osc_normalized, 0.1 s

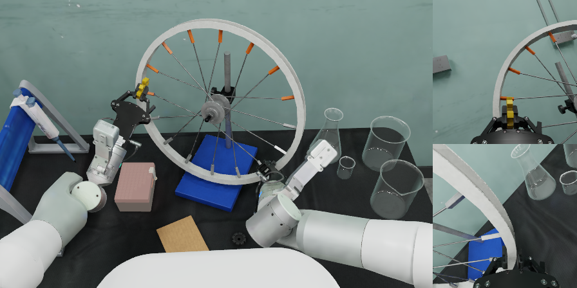R 616 -75 121, 86 -9 -50, -40 -73 -56, 14. L 707 226 273, 83 -35 43, -23 -92 -32, 9. Camera -8 4 890, 67 6 -74, 5 -100 -3

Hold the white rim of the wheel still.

[0.004, 0.050, -0.052, 0.087, -0.031, -0.021, 1.00, 0.000, 0.000, 0.000, 0.004, 0.001, -0.003, 1.00]
